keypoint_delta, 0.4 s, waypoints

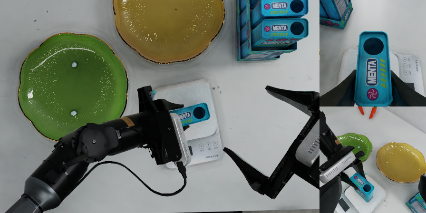R 122 500 -22, -70 52 48, 55 -3 83, 99. L 24 687 -20, 69 70 17, 26 -2 -97, 34. Camera 805, -2 100 0, 100 2 0

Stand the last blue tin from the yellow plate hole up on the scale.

R500500500497500497502500504 L500509500506498481495497524
